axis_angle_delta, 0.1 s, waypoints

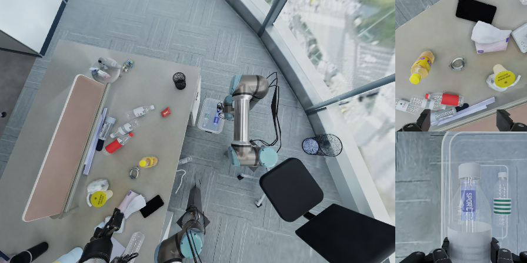R 417 -557 -416, 0 0 -100, 87 50 0, 53. L 373 370 430, 48 1 -88, -3 100 0, 87. Camera 304 -52 994, 10 -11 -99, -72 -69 0

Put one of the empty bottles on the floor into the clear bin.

right position: 3.4 1.6 -10.5; rotation: 0.75 0.64 -0.17 0.3; gripper: 1.2
